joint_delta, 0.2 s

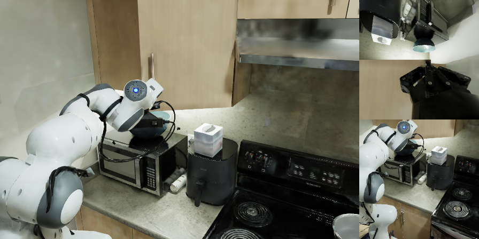R joints 24 -39 -15 -135 27 155 -42, 534 84 607, 77 43 -46, -50 87 -2, 0. Camera -381 -558 965, 83 44 -35, 46 -89 0

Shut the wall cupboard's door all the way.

R532660503624523548537500
